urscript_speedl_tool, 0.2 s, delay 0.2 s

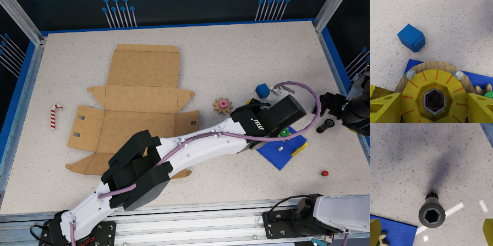R 433 606 292, 13 97 22, 86 0 -50, 92. L 238 605 319, 39 66 64, 84 2 -54, 55. Camera 696, -1 91 42, 100 1 0

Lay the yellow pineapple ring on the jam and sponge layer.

speedl(in_tool([0.000, 0.000, 0.000, 0.00, 0.00, 0.00]), a=5) # right
rq_move(0) # right
speedl(in_tool([0.001, 0.000, 0.002, 0.00, 0.00, 0.00]), a=5) # left
rq_move(110) # left
